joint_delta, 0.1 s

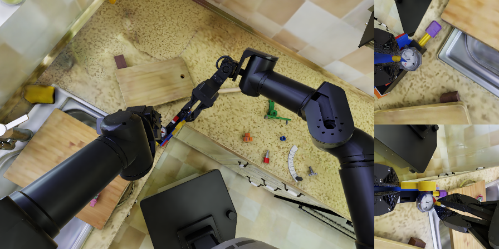R joints -86 -22 129 -44 -64 -33 71, 483 -64 86, -32 64 -70, 88 48 3, 6. L joints -112 20 -130 -92 -123 -28 39, 469 41 98, -3 -21 -98, 96 -29 3, 11. Camera 363 79 799, 13 -20 -97, -36 -92 14

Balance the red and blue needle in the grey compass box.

R506503499510498498506494 L512504510502491496502489
